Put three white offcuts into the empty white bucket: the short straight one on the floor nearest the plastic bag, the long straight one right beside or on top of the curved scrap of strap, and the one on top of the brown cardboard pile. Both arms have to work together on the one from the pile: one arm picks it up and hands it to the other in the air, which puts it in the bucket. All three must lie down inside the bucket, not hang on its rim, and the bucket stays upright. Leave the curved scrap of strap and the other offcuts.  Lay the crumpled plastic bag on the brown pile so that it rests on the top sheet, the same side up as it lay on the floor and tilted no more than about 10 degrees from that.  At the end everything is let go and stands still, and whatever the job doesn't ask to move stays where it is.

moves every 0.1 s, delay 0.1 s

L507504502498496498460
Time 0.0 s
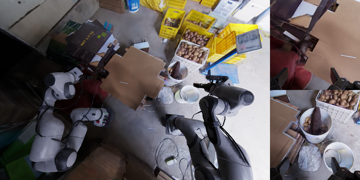C575 R634681315506587550600499491088e602638166 L377686338505589546600499491089e379637188

L513508503497493497460
L527517507494485493460
L539524511491479491469
L552534516488471489480
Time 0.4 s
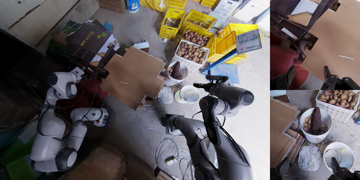C575 R634681315506587550600499491088e602638166 L383690338505590542600493502054e380634191

L560542520486466488490
L566549524484462488500
L568551526484461489500
L568553529484460490500
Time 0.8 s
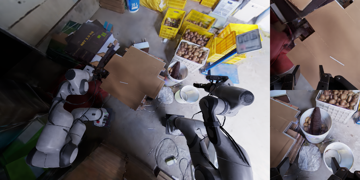C575 R634681315506587550600499491088e602638166 L401704341503595531592485537044e386625203

L569555530484460490500
L570557530485461491500
L570560530485462492500
L569561529486464493500
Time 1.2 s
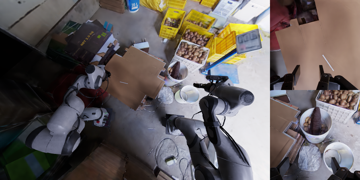C575 R634681315506587550600499491088e602638166 L422723347499599516566488574044e393615229

L567562529487466494500
L559559528489471495500
L553556526491474495500
L546551524492478496500
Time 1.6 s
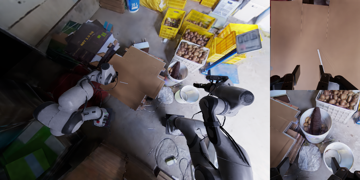C575 R634681315506587550600499491088e602638166 L435739350498600507544495589044e394612253

L540548521493482496500
L534543518495486496500
L528540516496489497500
L521532513498492498500
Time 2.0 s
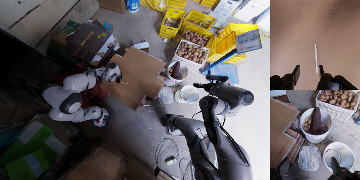C575 R634681315506587550600499491088e602638166 L444754354499600500529500596044e389616277

L515525511499494498500
L511514510500497499500
L508506509
L506500509
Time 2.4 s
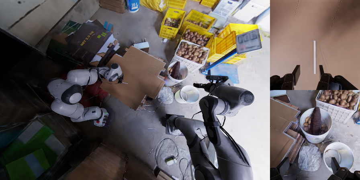C575 R634681315506587550600499491088e602638166 L446760354500600498527502596044e388619285

L505497509
L504496508
L503497507
L503498506
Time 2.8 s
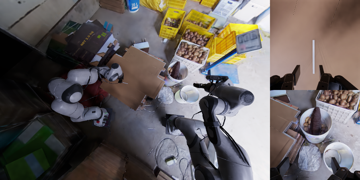C575 R634681315506587550600499491088e602638166 L447760355500600499526501596044e388619286

L502499504
hold
hold
hold
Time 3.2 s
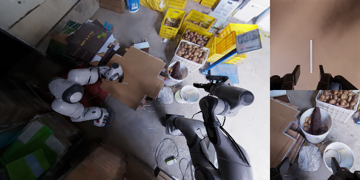C575 R634681315506587550600499491088e602638166 L448759356500600500526500597044e388619286

hold
hold
hold
hold
L490517502500500500480
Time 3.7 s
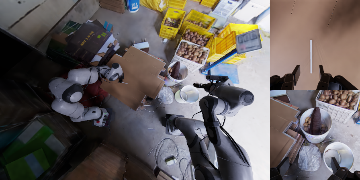C575 R634681315506587550600499491088e602638166 L447760356500600500526500597044e388620287

L480534504500500500480
L475545505500500499483
L476550503499499498494
L482545500
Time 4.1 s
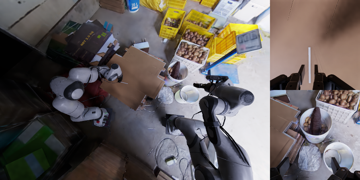C575 R634681315506587550600499491088e602638166 L440771359499600500526500597024e386623293

L489538498
L497527498
L501519498
L504512500
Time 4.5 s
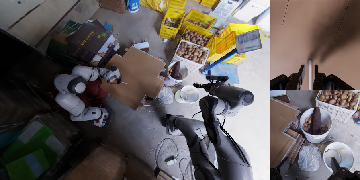C575 R634681315506587550600499491088e602638166 L437780358500600499525501597024e386628299

L504508501
L503506502
L503506502
L502506502
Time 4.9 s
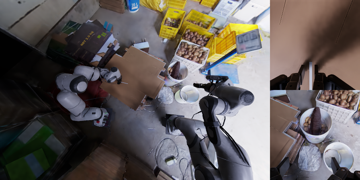C575 R634681315506587550600499491088e602638166 L437782358500600499526501597024e386629301

L502507502
L502505502
L502505502
L502505502
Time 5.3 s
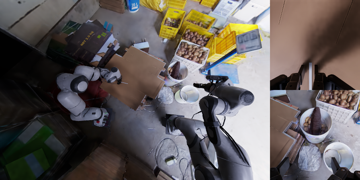C575 R634681315506587550600499491088e602638166 L437783358499600499526501597024e387629302

L502505502
L502505502
L502505502
L502505502
L502505502
L502505502
L502505502
L502505502
L502505502
L502505502
R500500500500500500460 L502503502500500499476
R500500500500500500460 L502501502500500499476
R500500500500500500460 L502501501500500499479
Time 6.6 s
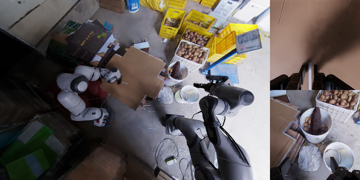C575 R634681315506587550600499491075e602638166 L437783359499600500525500597010e387629302

R500500500500500500460 L502501499500500499490
R500500500500500500466 L502501498
R500500500500500500476 L502501498
R500500500500500500486 L504492498500501499500
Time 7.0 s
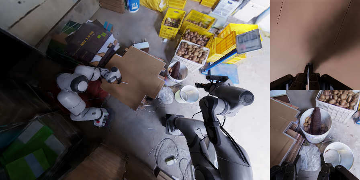C575 R634681315506587550600499491034e602638166 L437783359499600500525500597005e387630302

L506483498500502498496
L516468497499506496496
L525454496499511493496
L537443495499518490496
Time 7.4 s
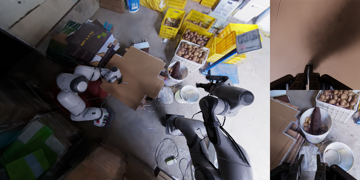C575 R634681315506587550600499491030e602638166 L443779359504600499529500596005e386628300

L544437493499523488496
R492503501499500503500 L553440490499528486496
R484506502497500505500 L560444489500530485496
R468513505495500510500 L565451488501532483496
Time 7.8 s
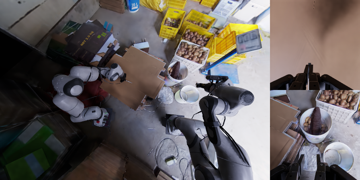C575 R633682315505587549600500491030e603638166 L461762358519598497550493586005e384625295

R454518507492499514500 L569457489502532482496
R439525509489499519500 L573462489503533480496
R429530510487499522500 L577467490503533478496
R423533511485500523500 L581471491504532476496
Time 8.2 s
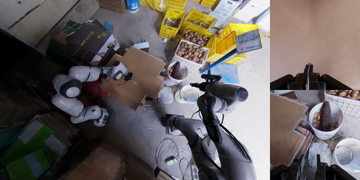C575 R618688317490590543598515492030e608634170 L482750355533594494572478566005e383626297

R421536511485500523500 L584473493505531475496
R422538512485500522500 L587476494507530474496
R423538515486501521500 L590478494509530473496
R426541517487501520500 L593481494511529473496
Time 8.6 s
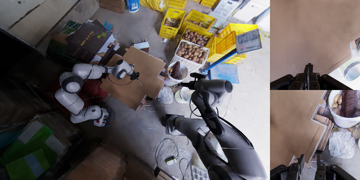C575 R595700319468590530593536489030e616625180 L506742352551585488581458540005e383634307

R427543517488502519500 L593482495513528472496
R433545516489502516500 L590485496514526473496
R439545515490502514500 L586487497514523474496
R448541514492501511500 L577489499513520477496
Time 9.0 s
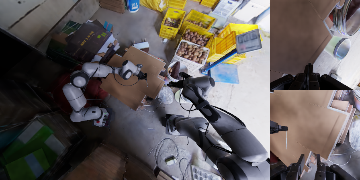C575 R573712322453586520585551483030e620617197 L531739349566573483575435512005e389648317

R455538514494500509500 L569490501513517479496
R465531514496500507500 L559490503512514481496
R470526515498500505500 L551490504511511483496
R478520515499500503500 L540490505509508487496
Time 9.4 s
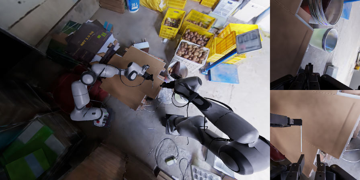C575 R561724323446583515580556479030e620612211 L548739347574564480564423494005e396661323

R483515514 L532490506507506489496
R490508512 L521489506505504492496
R494502511 L513488507504503494496
R497498509 L508488506503502496496
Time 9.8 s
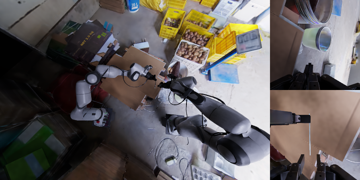C575 R558728324446583513580555478030e618611219 L555739347578559479558420489005e399667325

R498496508 L506488505503501497496
R498496507 L505488504503501497496
R498497507 L505489503503502497496
R498498506 L504491502502501498496
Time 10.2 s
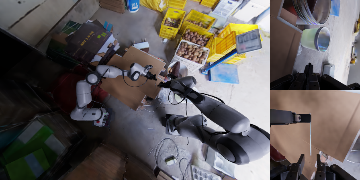C575 R557728325445583514580556479030e617611220 L556738348578558479557419487005e400668325

R498499504 L502494502
R499500502 L501498501
hold
hold
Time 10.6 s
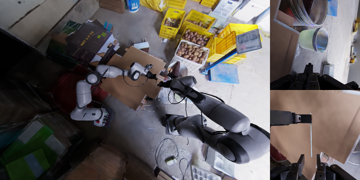C575 R557727327445582514580557479030e617611220 L556736349579558479556418486005e400668325

hold
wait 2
R497504500
R494508501
R490515502
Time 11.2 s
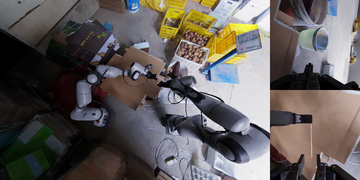C575 R556728327445582515579557479030e617610222 L556736348579558479556418486005e400668325

R487520503
R486523504500500500494
R486524506499500500494
R488521506499500499493
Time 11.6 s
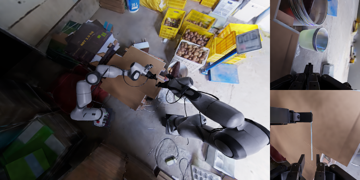C575 R552733327444582515579558479024e614610227 L556736348579558479556418486005e400668325

R490517506
R493512506
R494508504
R497504503
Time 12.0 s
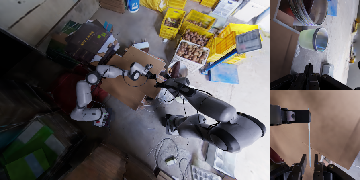C575 R550738328445582514579557479021e611610232 L556736348579557479556418487005e400668325

R498501502
R499499501501500500479
R499499501501500501479
R499499500501500501483
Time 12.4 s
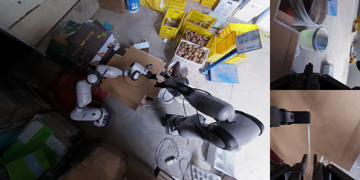C575 R550739329445582515579557479007e610610233 L556736348579557479556418486005e400668325

R499499500500500500493
hold
hold
L499500500500500500526
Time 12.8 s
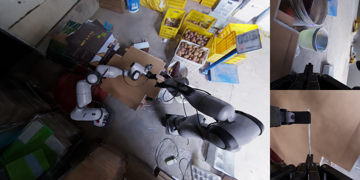C575 R550739329445582515579557479002e610610233 L556736348579557479556418486005e400668325

L499500500500500500526
L499500500500500500524
L498500500500500500513
L491495501
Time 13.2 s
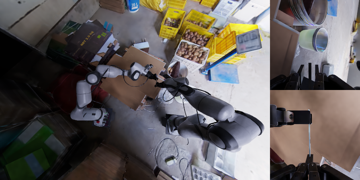C575 R549738329444582515579557479002e610610233 L556736348579557479556418486031e399668325

L484490503
R508500494499503499498 L467481505501500501500
R516500490499506499498 L451474505
R532500482496512498498 L434471502501501504500
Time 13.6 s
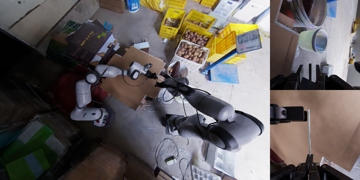C575 R550739329445582515579557477002e611610232 L553733352580556480555417487030e394666325

R546500473494517497498 L423472499501502506500
R562500466490524496498 L417476495502502508540
R572500462487529496498 L416480492502502509540
R577502463484533495498 L416484488503501510540
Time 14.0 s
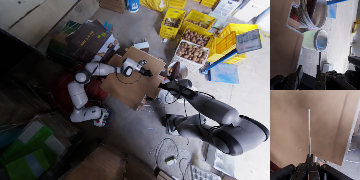C575 R565741324453587517575549456002e614610225 L533724356579559480557419486043e378658323

R578504464482534495498 L417487487503501511540
R576508467480535495498 L417491486503501511536
R575511470478535496498 L417493486503501512526
R574516475478536496498 L417495486504501512516
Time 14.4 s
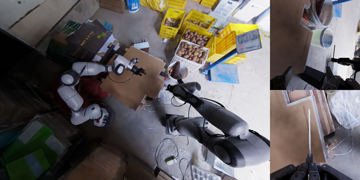C575 R589743317466593516556534424002e614611214 L511719356574564480562423485082e362648315

R574520479477536496498 L417497486504501512506
R576525483477536497498 L418499486504500513500
R576530487476536498498 L419500486504500513500
R577534495476535499498 L420502486505500513500
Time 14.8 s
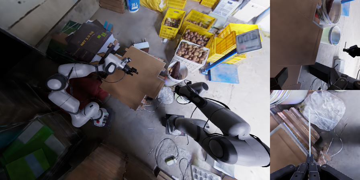C575 R612748312475596509524515404002e611611217 L488716355568571481569429484089e348641303

R578537501476534501498 L420503486505500514500
R578541506476532503498 L424504486505500513500
R579544509477532504498 L428505487505500513500
R579547512477530505498 L438507489505501512500
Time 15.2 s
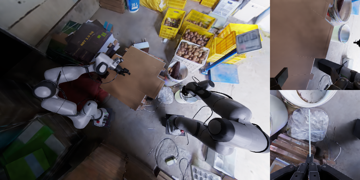C575 R638759314477597498485495401002e616612238 L464715352561577483575437482089e337636288

R578548513478529505498 L446507490505501511500
R577549515478528506498 L458507492504501510500
R576550516479528506498 L467507493504501509500
R572548516480526506498 L478506494504501507500
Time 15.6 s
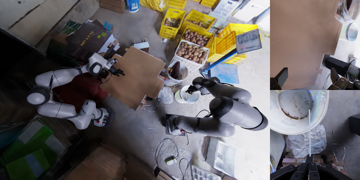C575 R658769318473596489461479411002e627619258 L454715351557581484579441482089e333634281

R569547516482524506498 L486506496504501506500
R560542515484522506498 L491506496504501505500
R553537515487520507498 L493505497504501505500
R542531513489517507498 L493505498504501505500
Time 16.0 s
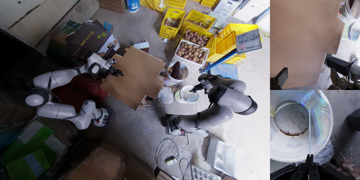C575 R678782321469593481442466426002e638632275 L452715350556581484579442482089e332633278

R535525512491515506498 L492505498504501505500
R526519509494512506498 L493504499503500504500
R518514508495510505498e521527511 L495503499502500503500
R509507504497507505498 L497502500
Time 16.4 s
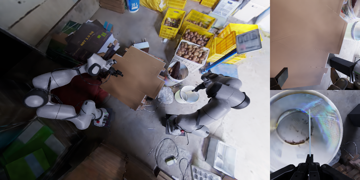C575 R688789324465591479434460436002e645642282 L450716350553584486581445479089e333632277

R503502502498505505498
R498499500499503506498
R495497500500502506498 L502499501
R494497499500502505498 L502498501
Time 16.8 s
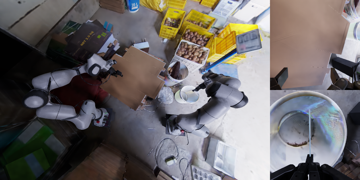C575 R690790325464591479433459438002e647645283 L450717350552584486582446479089e333631276

R494497498500502505498 L502498501
R496498498500502504498 L502498501
R497499499500502503498 L502498501
L502498501
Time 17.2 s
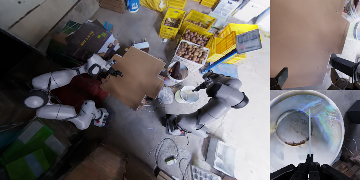C575 R689789324461590479433456440002e648646283 L450717350552584486582446479089e333631276

L502498501
L502498501
L502498501
L502498501
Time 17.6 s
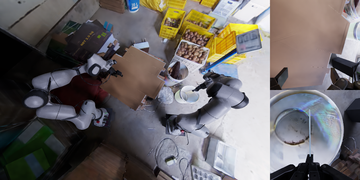C575 R689789325460589479433456440002e649646282 L450717350552584486582446479089e333631276

L502498501
L502499500
hold
hold
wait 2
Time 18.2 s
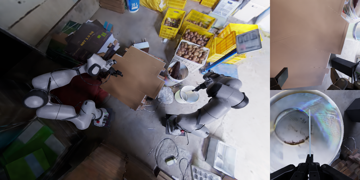C575 R689789325460589479433456440002e649646283 L450716350553584486581446479089e333632277

hold
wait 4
R497508498
R493516497
R486533493
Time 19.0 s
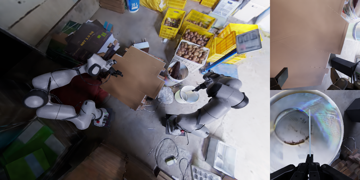C575 R688790324459589479433455440002e649647283 L450717350553584486581446479089e333632277

R480548491
R474562489
R470570488
R470574488
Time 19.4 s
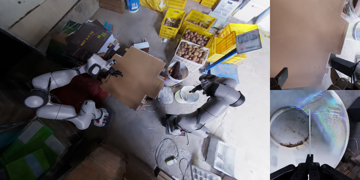C575 R682804322459589479433455441002e650653287 L450717350553584486581446479089e333632277

R471575489
R475574490
R479573491
R485573493
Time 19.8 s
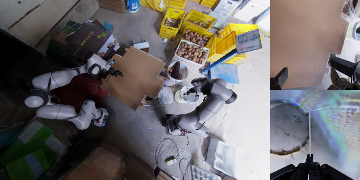C575 R673826317460589478433455441002e651666292 L450717350553584486581446479089e333632277

R490574496
R495571498
R498568499
R501559500503501500498
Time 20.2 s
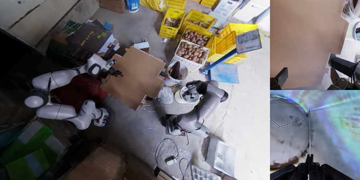C575 R670846313460589476434454441002e653680295 L450717350553584486581446479089e333632277

R504552502504501500498
R504540504504501500498
R504531505504501500498
R503520507503501500498
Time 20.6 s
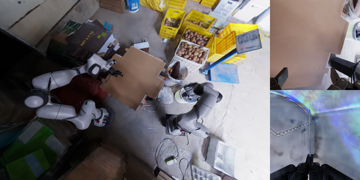C575 R671859311461589476434455440002e655692295 L450717350553584486581446479089e333632277

R502511508503501500498
R501505508503501500522
R500502507503501501522
R499501506503501501520
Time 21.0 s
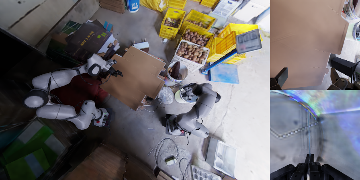C575 R671861312461589477434455440014e656695295 L450717350553584486581446479089e333632277

R498501505502501501510
R498501503
R499501502
hold
